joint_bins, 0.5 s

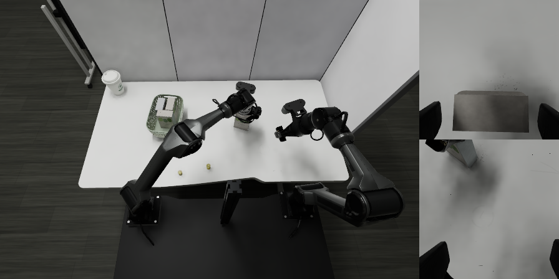R joints 9 62 -48 3 54 -14, 231 -262 207, 40 13 -91, 32 -95 0, 88. L joints -51 139 -129 16 62 -37, 385 -121 127, 41 -16 -90, -36 -93 0, 85. Camera -197 49 934, 48 -1 -88, -3 -100 -1

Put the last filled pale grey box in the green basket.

128 128 128 128 128 128 227 129 130 140 130 114 123 205
